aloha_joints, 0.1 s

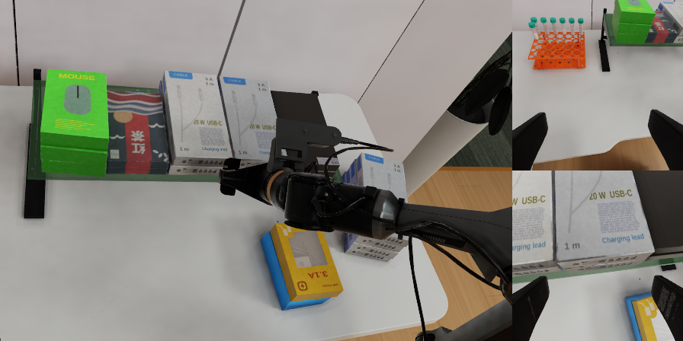R joints 45 91 -56 -53 48 91, 337 -139 192, 66 -12 -74, -19 -98 -1, 99. L joints -6 1 -28 -1 65 -2, 101 293 267, 84 -13 -53, -12 -99 6, 100. Camera -110 200 859, 52 -38 -76, -25 -92 29
[-0.104, 0.026, -0.490, -0.023, 1.134, -0.026, 1.00, 0.783, 1.596, -0.984, -0.927, 0.841, 1.596, 0.99]

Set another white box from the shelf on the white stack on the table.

[-0.104, 0.026, -0.490, -0.023, 1.134, -0.026, 1.00, 0.768, 1.612, -0.998, -0.926, 0.832, 1.583, 1.00]
